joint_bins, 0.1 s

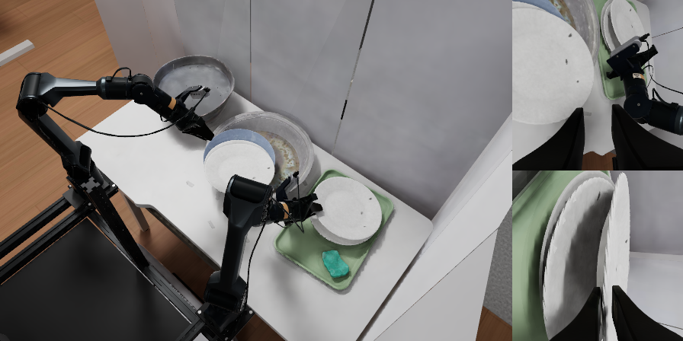R joints 21 118 -37 56 -58 -98, 405 -305 77, 79 -43 -44, 35 -28 89, 9. L joints -39 81 -66 -21 39 -32, 275 18 298, 37 -60 -71, -6 -78 62, 21. Camera -173 -561 1198, 42 37 -83, 66 -75 0

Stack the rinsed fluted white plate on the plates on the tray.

128 128 128 129 128 127 55 124 127 138 124 114 122 50
